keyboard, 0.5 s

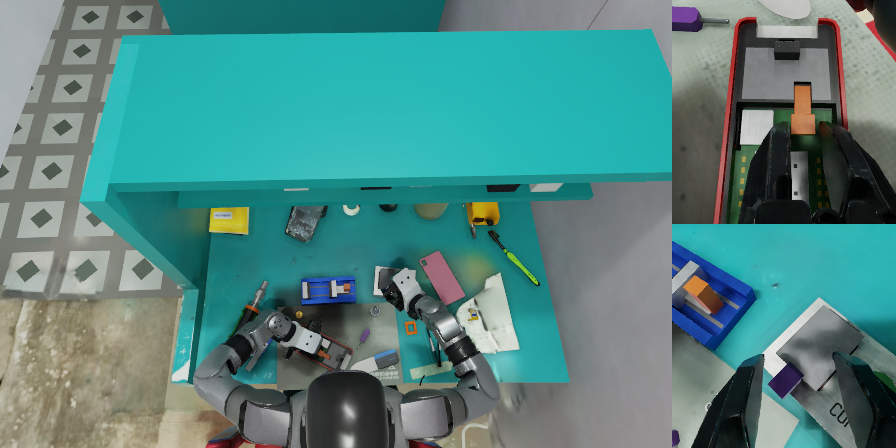R 154 1113 300, -48 68 56, 78 4 62, 39. L -29 1167 143, 63 71 -33, -46 0 -89, 17. Camera 1188, 1 92 39, 100 -1 0

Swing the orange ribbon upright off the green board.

R> a89 r8 w6 i1 q8 j1 x7 L> r1 x11
